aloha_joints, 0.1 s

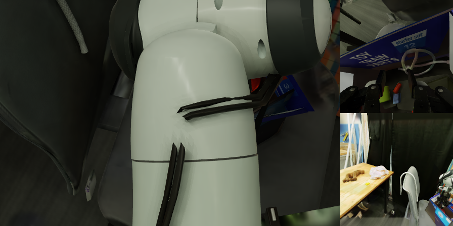R joints -5 66 -22 -75 39 94 -129, 526 -119 -197, -44 52 -73, 88 9 -47, 39. Camera 0 23 810, 40 -5 -91, -14 -99 -1
[-0.095, 1.156, -0.390, -1.317, 0.678, 1.639, -2.246, 0.44]

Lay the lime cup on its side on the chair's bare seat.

[-0.017, 0.881, -0.435, -1.707, 0.728, 1.914, -2.354, 0.52]
